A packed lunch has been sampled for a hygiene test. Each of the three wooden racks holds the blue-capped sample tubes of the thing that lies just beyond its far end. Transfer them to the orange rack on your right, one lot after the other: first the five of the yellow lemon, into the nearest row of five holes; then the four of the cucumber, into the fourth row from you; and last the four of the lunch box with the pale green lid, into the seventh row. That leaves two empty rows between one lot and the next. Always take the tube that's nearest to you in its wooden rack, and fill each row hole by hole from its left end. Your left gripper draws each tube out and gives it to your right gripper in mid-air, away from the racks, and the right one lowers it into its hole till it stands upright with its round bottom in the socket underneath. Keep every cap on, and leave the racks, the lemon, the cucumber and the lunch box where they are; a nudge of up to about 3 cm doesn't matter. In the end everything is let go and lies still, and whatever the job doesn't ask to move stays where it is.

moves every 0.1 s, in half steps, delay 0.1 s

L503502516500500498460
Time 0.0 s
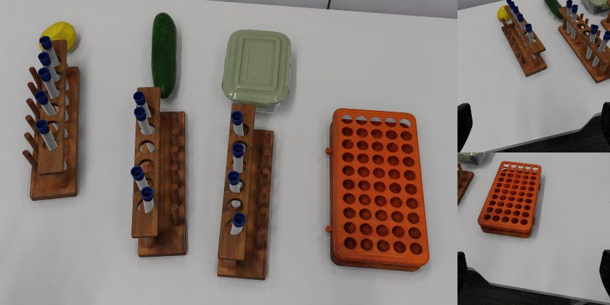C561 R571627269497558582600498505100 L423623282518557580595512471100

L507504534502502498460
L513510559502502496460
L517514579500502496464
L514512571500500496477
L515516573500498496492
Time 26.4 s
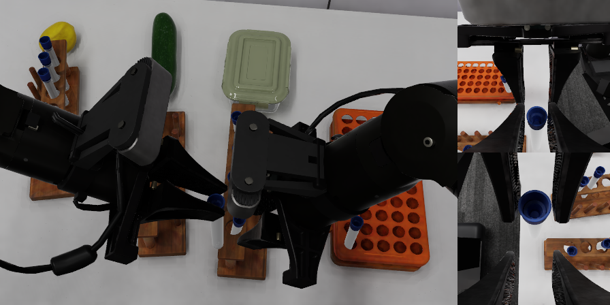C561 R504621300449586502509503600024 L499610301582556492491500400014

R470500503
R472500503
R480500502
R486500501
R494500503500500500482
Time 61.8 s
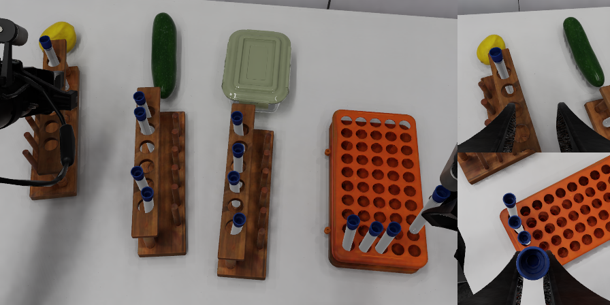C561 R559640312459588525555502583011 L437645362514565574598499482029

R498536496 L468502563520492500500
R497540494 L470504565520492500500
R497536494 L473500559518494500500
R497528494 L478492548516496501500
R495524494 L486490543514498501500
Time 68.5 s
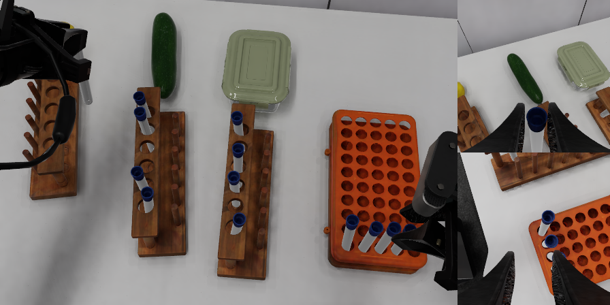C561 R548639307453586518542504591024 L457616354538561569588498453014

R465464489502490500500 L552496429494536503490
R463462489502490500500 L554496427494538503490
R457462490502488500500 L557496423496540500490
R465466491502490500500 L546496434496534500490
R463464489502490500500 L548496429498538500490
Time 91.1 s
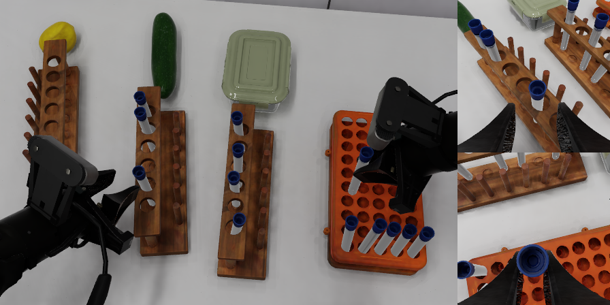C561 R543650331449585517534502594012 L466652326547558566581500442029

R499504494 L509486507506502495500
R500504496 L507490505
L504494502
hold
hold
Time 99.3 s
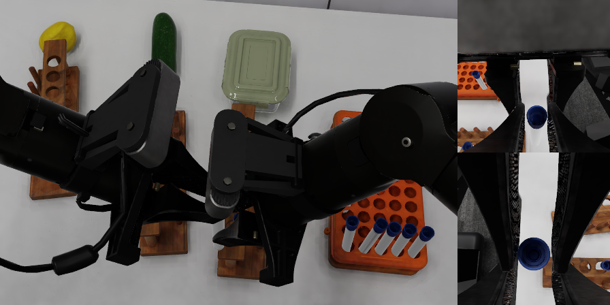C561 R498620301444583502507502600024 L499611300580560492490500401014

R498500500500500502482
R498500500500500500493
hold
hold
hold
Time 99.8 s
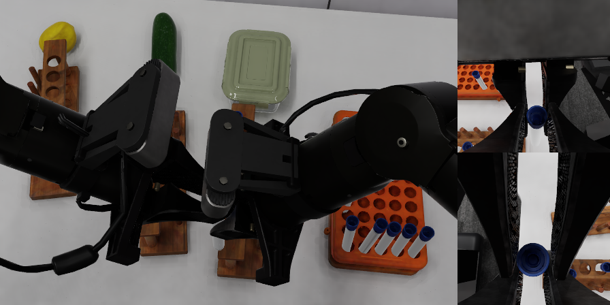C561 R498620301444583503507501600012 L499611300580560492490500401014

L498500500500500500516
L498498500500500500516
R500500500 L498498500500498500510
R502498500 L496498500
R518498500 L488502503500490502500
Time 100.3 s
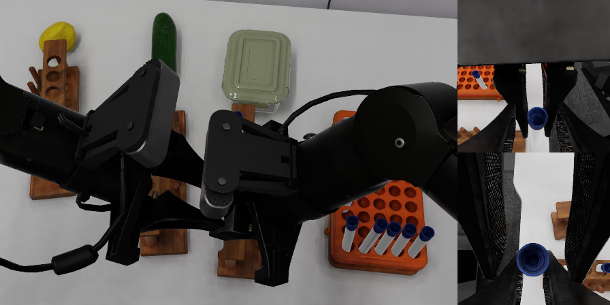C561 R498620301444583502507502600012 L499611300580560492490500401029

R532498501 L481504508500484504500
R557500507500504500490 L470508519503470506500
R577500509498508500490 L463514531505460508500
R588500514498512498490 L459520538503456510500
R588502518496512498490 L460522544503454510500
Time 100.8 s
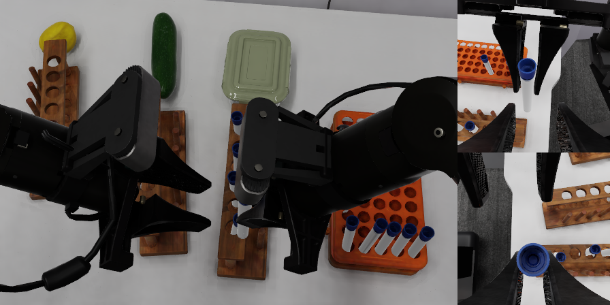C561 R506620305444583507512500599012 L495614302578563501504497400029

R563504508496506500490 L469514535505466506500
R561506511496506500490 L469514537504464504500
R566506516498508500490 L467518539504462504500
R555504511498508500490 L473512535504468502500
R558506517498508500490 L473514537506466501500
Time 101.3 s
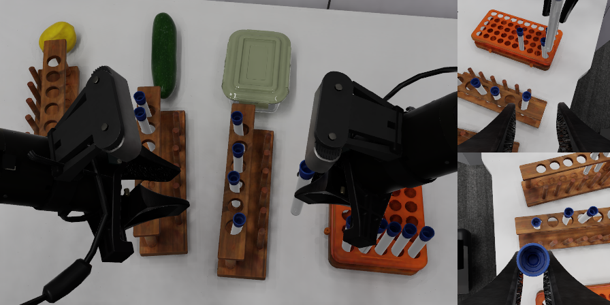C561 R520621311446583512521500598012 L488619309571567519529497404029

R562508522500512500490 L470516541506462499500
R550508516500508500490 L475512534506468499500
R552514519498508500490 L471514539508468499500
R556518525498510500490 L470516543508464497500
R548518520496508500490 L475512538508470497500
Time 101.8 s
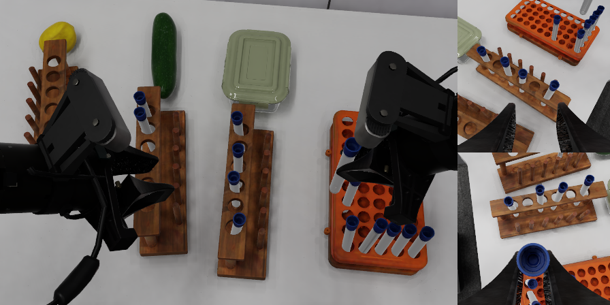C561 R532621318447583519530497595012 L482625315564569534549497413029

R548524524494508501490 L474514543510468495500
R553528531494508501490 L468520549510464495500
R543524526494506501490 L474516543510470497500
R541528528494506501490 L472522551510468495500
R543536532492506503490 L467532559512466495500
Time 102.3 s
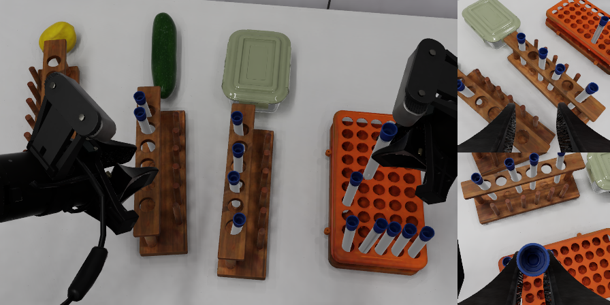C561 R543626325450584521537500593012 L476631322555567549568498426029

R536530525492504503490 L472526551512470495500
R526540518 L471528557512472495500
R515546511 L470530563514472495500
R511552509 L466536567516472495500
R506562503 L470536569515476493500
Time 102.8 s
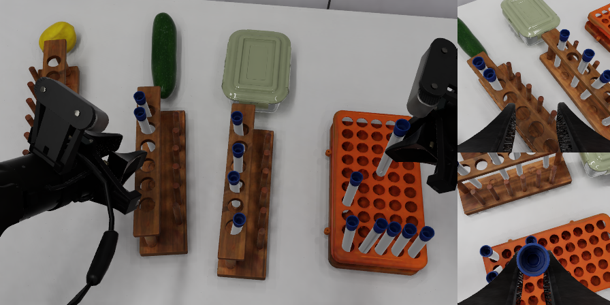C561 R549634330450585519539503592012 L470640332545565562581499442029

R502560498 L478530566515484493500
R497554494 L487522559515490493500
R497544494 L494516549515494493500
R497534494 L497508536513496493500
R497528492 L503504530510498495500
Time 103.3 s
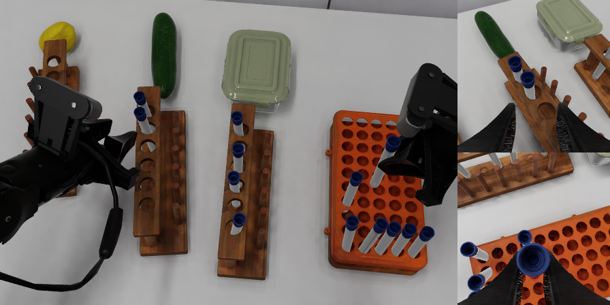C561 R549645331450585519540503592012 L464648343539560570588500452029

R495524492 L508502527510500495500
R495522490 L512498525508502497500
R495522490 L512492527510502495500
R497520490 L512488527510502495500
R497520490 L514488525510502495500
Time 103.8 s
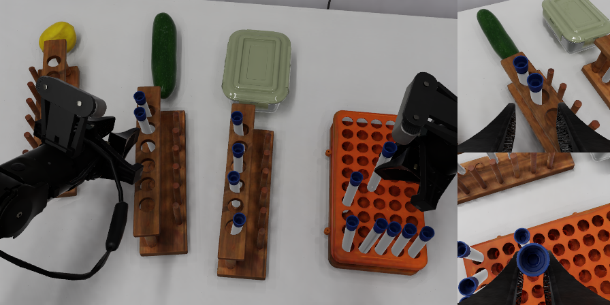C561 R549648331450584519540502592012 L465652346538559571588500453029

R497518490 L514488525510502495500
R495516490 L514486521510502497500
R495512488 L512484517510502497500
R497508488 L509482513508502497500
R497506488 L509480511508502495500
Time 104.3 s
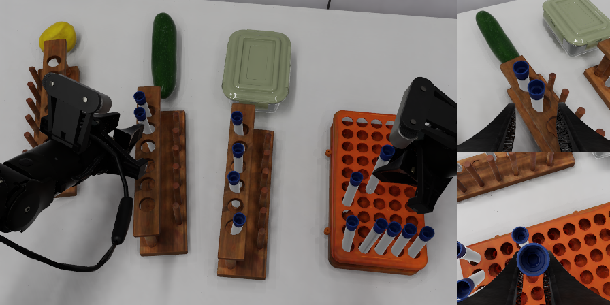C561 R549650331450584520540502592012 L466653349538559571588500453029

R497506490 L509482511508502495500
R497506490 L507482509508502497500
R497504490 L507486507508502497500
R497502494 L505490506
R498500496 L502494504
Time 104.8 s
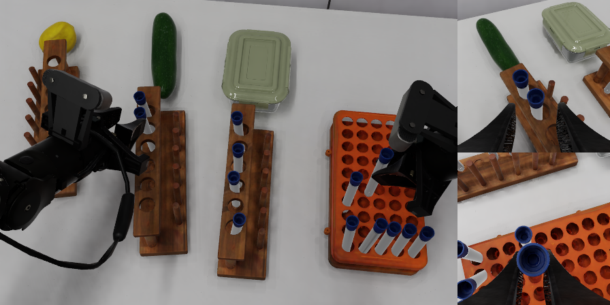C561 R549651330450584519540503592012 L466651350539556573588500452029

hold
hold
hold
R500508496 L500504504498496496500
R497516494 L503508508495494494500
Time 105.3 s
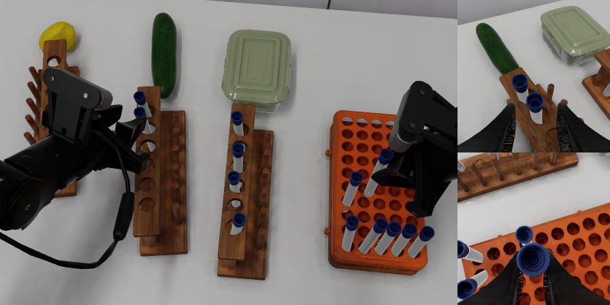C561 R549651330450584519540503592012 L467651350540555573588501452029

R498522496 L505510514495494492500
R500526500 L506512518495492490500
R502532504 L508512517497494492500
R503536506 L508512517500496496500
R503542506 L505508514
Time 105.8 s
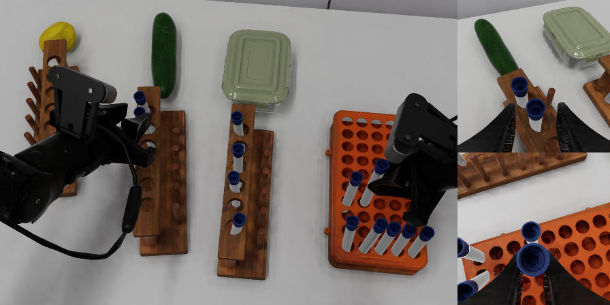C561 R548656329449584518539504592012 L468653353540555573589496454029

R502546504 L505506512
R502544504 L503504508500498498493
R502538504 L500502504500498498493
R502528504502502498508 L498500502498498498483
R502520504 L498500500498498500486
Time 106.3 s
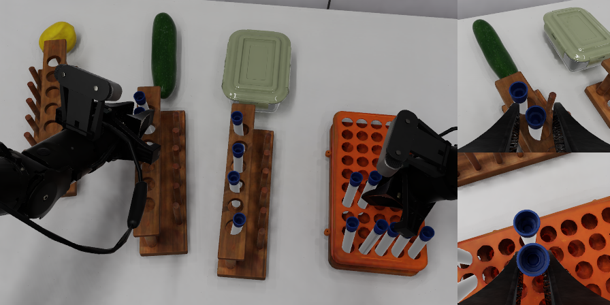C561 R548664329449584518539504592012 L469655355540555573589496455019

R504512504502500498514 L498500500498498500493
R504506504502500500508 L498502498498500500494
R502504502 L500502498498500500494
R502504502
R502504502
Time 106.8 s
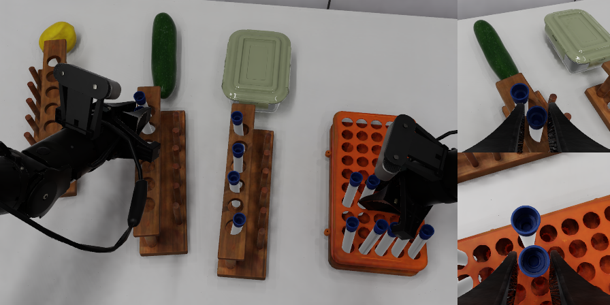C561 R548665329449584519539503592020 L469654355540555573589495455015

R502504502
R502504502
R502502502500502498505 L500492500
R502500500500500498505 L500484500
R508488497 L498460498
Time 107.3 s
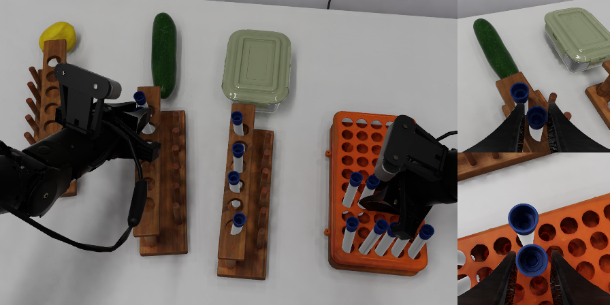C561 R548666329449584519539503592023 L469655355540556573589495455015

R514476495 L498434500
R517452488 L498406500
R521428486 L498390500
R511412483500496502500 L503386490504502500490
R500408480500492502500 L508388479506504499490
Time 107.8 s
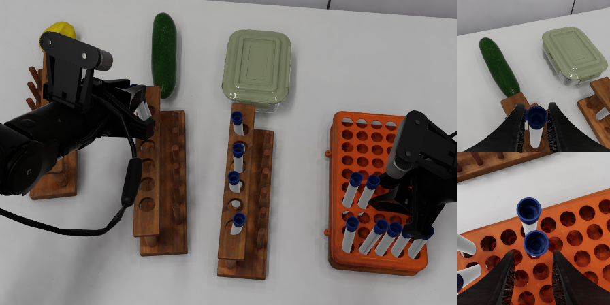C561 R551660328449584519540504592024 L469639355540556573589495455015

R484410473500490502500 L527400447500518502490
R473412468500488500500 L545412418495530507490
R467422465502488500500 L552434407493540509490
R461430463502488500500 L550454409491542509490
R467446471500490500500 L542470428493536507490
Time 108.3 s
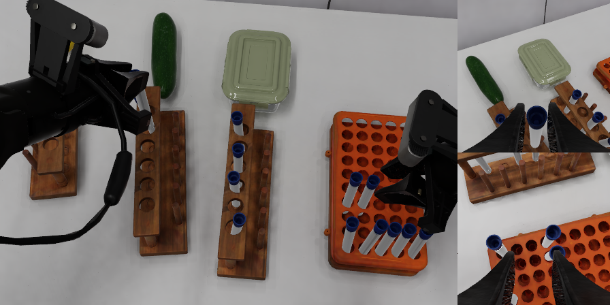C561 R547644323447583516534504594024 L474621344548558565582497442015

R463446467500490500500 L540476430494538505490
R457442464502488500500 L543476426495542507490
R467454471502490500500 L533478443498532504490
R463454469502490500500 L533478441498534502490
R455452464502490500500 L534480437498540502490
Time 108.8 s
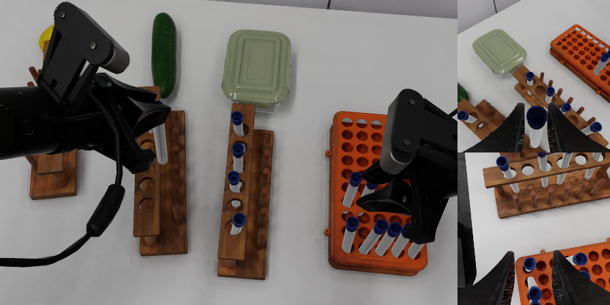C561 R539636316445583512528504596024 L482618331559564549565497424015

R446446459502488500500 L542478428500550502490
R440446453502488500500 L543478424502552502490
R438448453502488500500 L541478424502554500490
R438450453502488500500 L539478424504554498490
R436452456502488500500 L540480426504554496490
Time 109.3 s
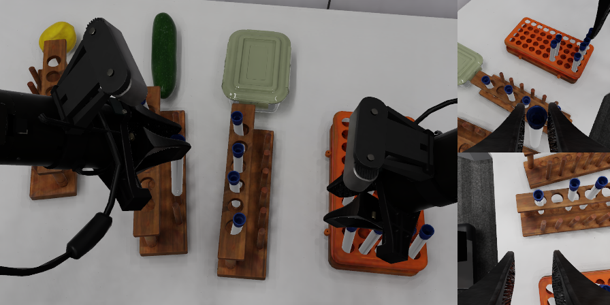C561 R526628308444583508520504598024 L489615318570566527538498408015

R440456459502490500500 L536484432501550494490
R457466472502494500500 L528490451501536494490
R464472479502494500500 L524494458499530494490
R464476483504494502500 L523496464499528494490
R467478487504496502500 L523496464499528494490
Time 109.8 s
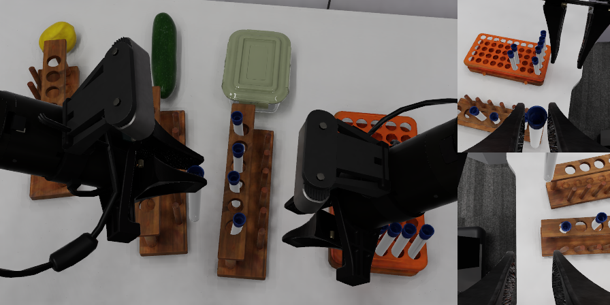C561 R515623301444583503513505599024 L494612308577563509512500401015

R469480491504496500500 L521496466497524494490
R478480498 L518496472498518496490
R480484504 L516498476498516496490
R483490508 L514498479498514496490
R481492510 L514498479498514496490
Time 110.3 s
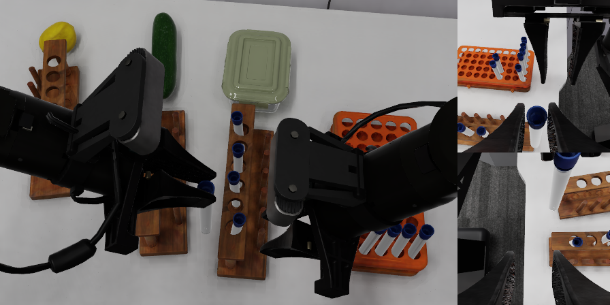C561 R510621298444583501510505599025 L497611304579561500500501400015

R483492512 L512498479498514496490
R485492511 L512498481498514496490
R485492511 L512498481498512496490
R489492511 L511498485498508496490
R493490511 L509500489496506496490
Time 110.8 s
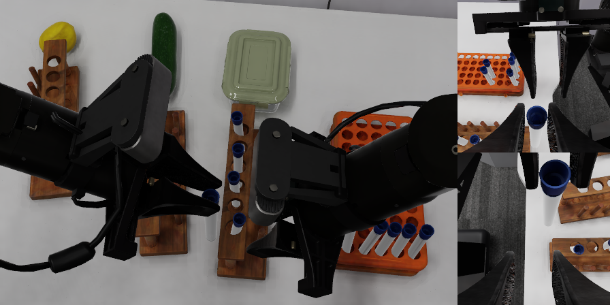C561 R507621298444583501510506599025 L498611302580560495493501400015

R497490510 L507500489496506498490
R499490510 L507500491496504498490
R499492508 L507500491
R499492508 L505500493
R499492506 L504500496
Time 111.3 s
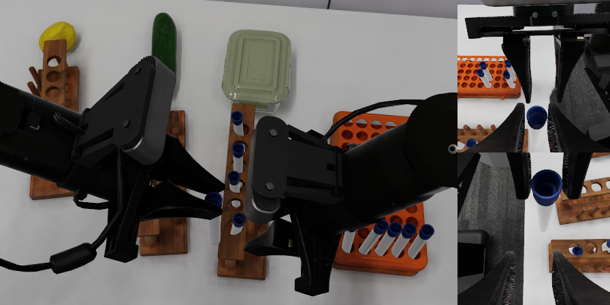C561 R506621299444583502510505599025 L499610301580560493492500400015

R498494504
R498496502
hold
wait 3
R490500503502496500500
R481498508504492500500
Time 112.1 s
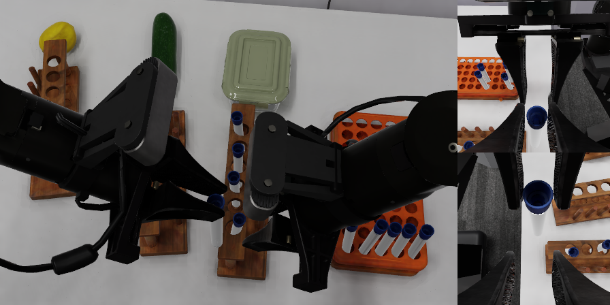C561 R506620300444583503510503599025 L499610301580559493491500400014

R472498507504494500500
R468500505
R470500503
R472500505
R480502504
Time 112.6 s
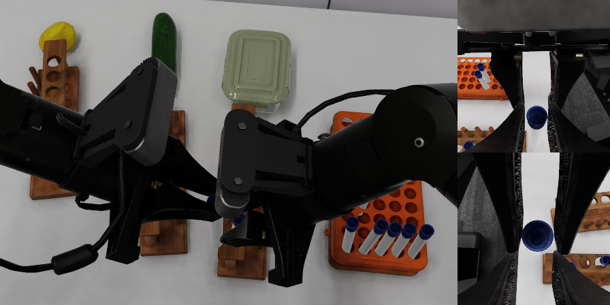C561 R500620301444583503507502600025 L499610301580559493491500400014

R486502503
R492502501500500500482
R496500500500500500482
R498500500500500500493
hold
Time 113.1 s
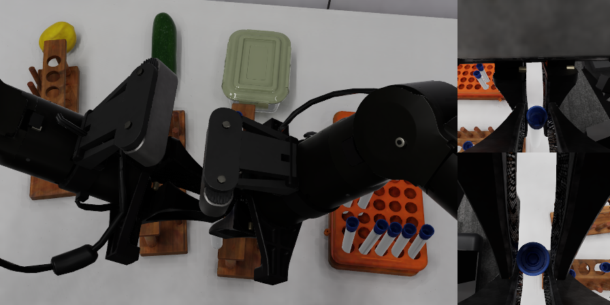C561 R498620301444583503507501600012 L499610300580559492491499400014

hold
hold
L498500500500500500516
L498498500500500500516
R500500500 L496498502500500500510
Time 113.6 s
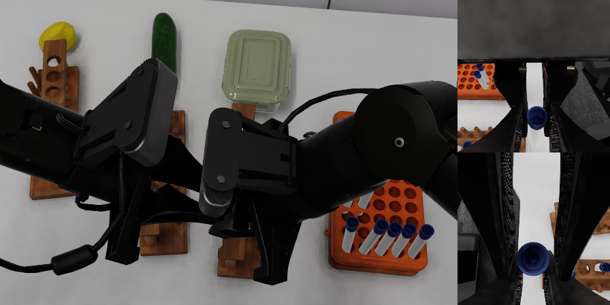C561 R497620301444583503507501600012 L499610300580559492491499400023

R504500500 L496500502
R518500500 L488502505500490502500
R534500501 L481504510500484504500
R559500507500504500490 L470512521501470506500
R581500507498508500490 L461518536503460510500
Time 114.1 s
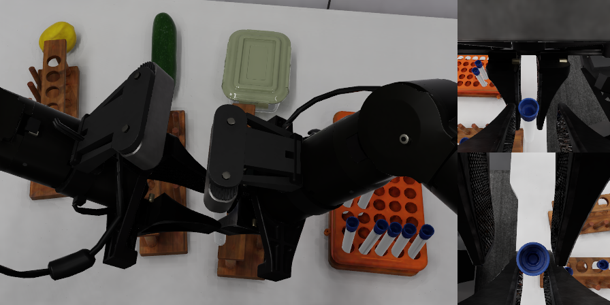C561 R500620302444583504509501600012 L498611300580560494494498400029

R564500502498506500490 L467514531503468508500
R563502504498508498490 L467514535503466508500
R569504510496510498490 L466518541503462508500
R563504508496508500490 L467516539503466506500
R567504512498508500490 L468518541503464506500
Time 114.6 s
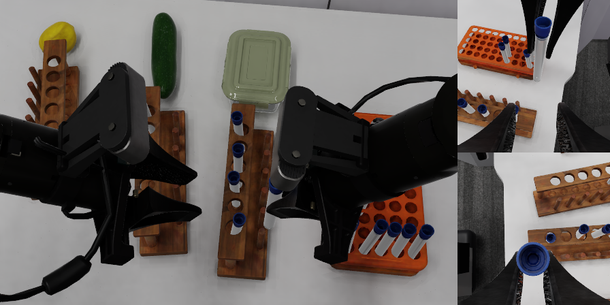C561 R513620307445583509517501598012 L492616306575565510516497401029

R572506516498510500490 L464520545504462504500
R561506513498508500490 L468516541504464504500
R562508517500510500490 L466518545504464504500
R566508520502512500490 L464520549504460502500
R556508515500512500490 L468516543504466502500
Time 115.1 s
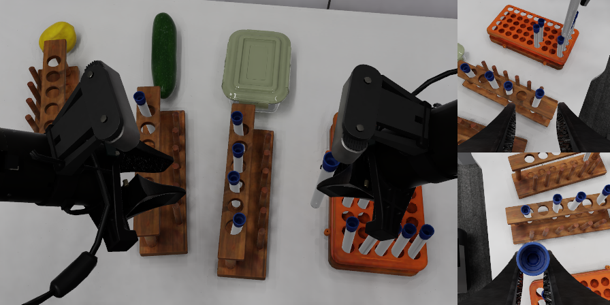C561 R527621313446583515526500596012 L486621313569568526537497407029

R558510517500512500490 L466518547506464499500
R564514522500512500490 L465520553506460499500
R554514519500510500490 L468516547506466499500
R556522521496510500490 L467518553508464497500
R559528527494510501490 L463526558508462497500
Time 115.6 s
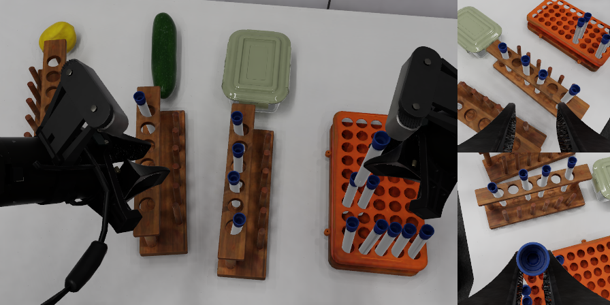C561 R539622320449583523536497593012 L480627320560568541558498419029

R550526522494508501490 L467526553506466497500
R549530526492506501490 L465530559508466497500
R549534530492506503490 L462534568510462497500
R545530526492504503490 L463530562510466497500
R532540517494502503490 L464532566512470495500
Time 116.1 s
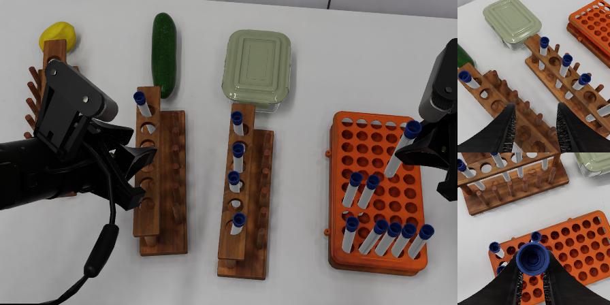C561 R550629327452585522543501590012 L474634330550567555575498434029

R521548512 L464534570514472495500
R517556511 L463538576514470495500
R510564505 L467538577513474493500
R504562500 L472532573515480491500
R500556496 L480526562515488493500
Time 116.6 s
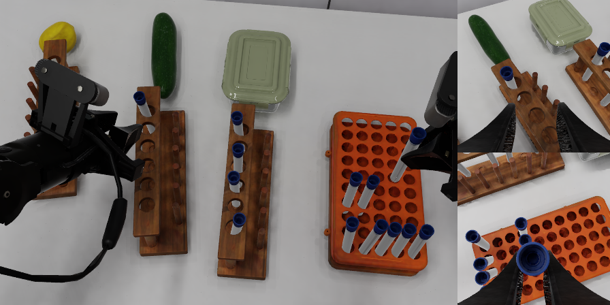C561 R554639330451585521543503590012 L467643343539563567587500450029

R499546494 L487520551514492495500
R497536494 L489512539512494495500
R497530494 L497506534510496495500
R497526492 L503500532510500495500
R497524492 L507498530510500497500
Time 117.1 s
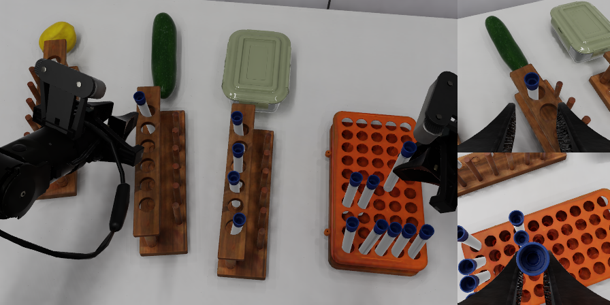C561 R554647330451585521544502590012 L464650351536560572590500456029

R497522492 L507494528510500497500
R497520490 L507492528510500497500
R495520490 L507492528508500497500
R495520490 L507492528508500497500
R497516490 L506490522508500497500
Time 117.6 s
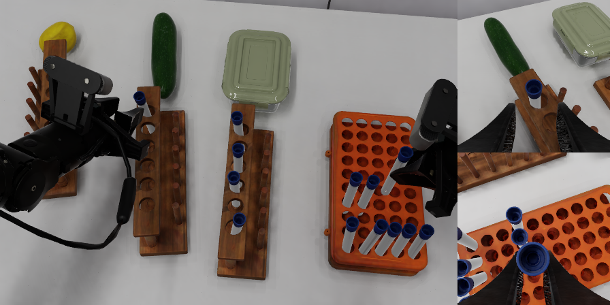C561 R554650330451585522544502590012 L465652354536559573590500456029

R497512490 L504488518508500497500
R497508490 L503484514508502497500
R497508490 L503484512508502497500
R497508490 L501484512508500497500
R497506488 L501484512508500497500
